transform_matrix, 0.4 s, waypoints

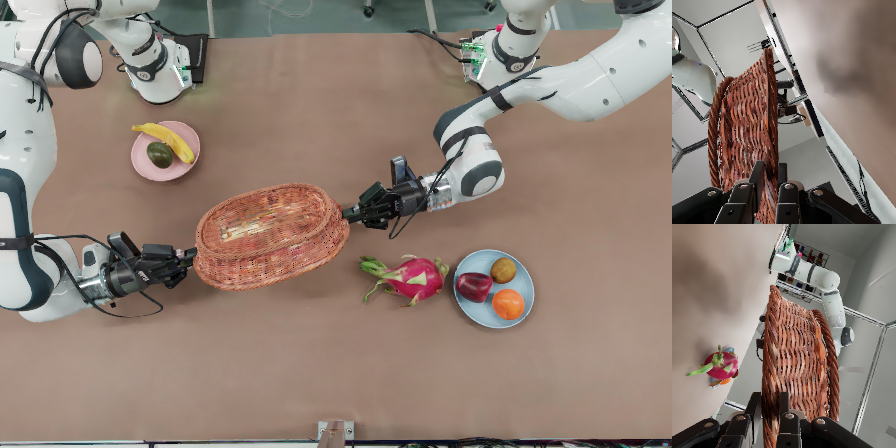R 618 -292 206, -29 96 1, -38 -13 92, 16. L 528 45 196, 28 -96 -1, 37 12 -92, 12. Camera 862 33 1045, -35 -2 -94, 1 100 -2
right matrix: -0.880 -0.375 -0.293 0.618 -0.263 -0.129 0.956 -0.292 -0.396 0.918 0.015 0.206; gripper: 0.016
left matrix: -0.886 0.368 0.284 0.528 -0.257 0.122 -0.959 0.045 -0.387 -0.922 -0.014 0.196; gripper: 0.012

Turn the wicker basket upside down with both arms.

right matrix: -0.961 -0.049 -0.271 0.629 -0.274 0.083 0.958 -0.295 -0.025 0.995 -0.093 0.141; gripper: 0.000
left matrix: -0.962 -0.001 0.273 0.535 -0.272 0.092 -0.958 0.039 -0.024 -0.996 -0.089 0.139; gripper: 0.000
